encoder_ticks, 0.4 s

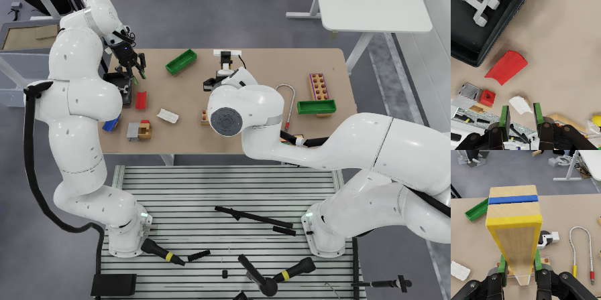R joints 45 -22 16 -129 -53 126 88, 376 2 350, 82 1 -57, 2 -100 0, 32. L joints -15 25 23 -90 -22 87 -36, 561 381 124, -37 -27 -89, 73 -68 -9, 33. Camera -192 -1 1043, 41 1 -91, 0 -100 -1
2562,1800,2231,581,1446,3486,3051,32,1874,2327,2305,1021,1795,3042,1638,33

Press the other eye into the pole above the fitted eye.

2562,1800,2231,581,1446,3486,3051,0,1848,2282,2353,923,1833,3184,1508,32
